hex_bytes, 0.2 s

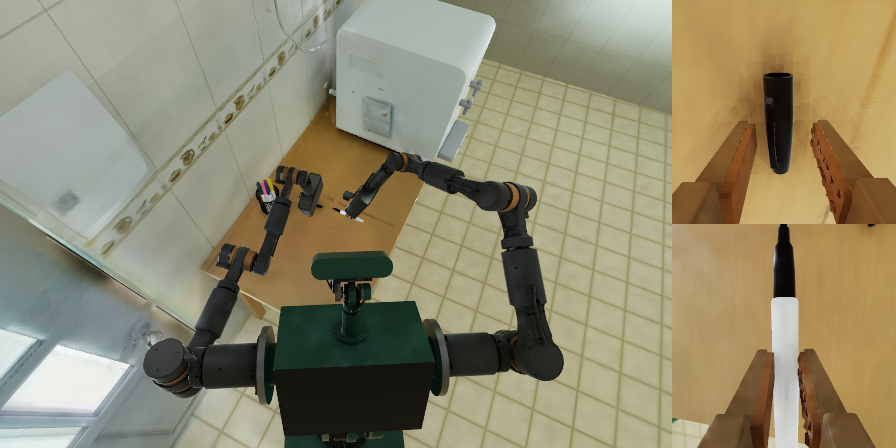R 56 1021 625, -41 91 -6, 44 25 86, 10. L -74 1178 764, 9 96 27, 30 -28 91, 24. Camera 1204, 1 87 49, 100 -1 0

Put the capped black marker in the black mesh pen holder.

800800800800800800FFF7EE808836800801807AC9
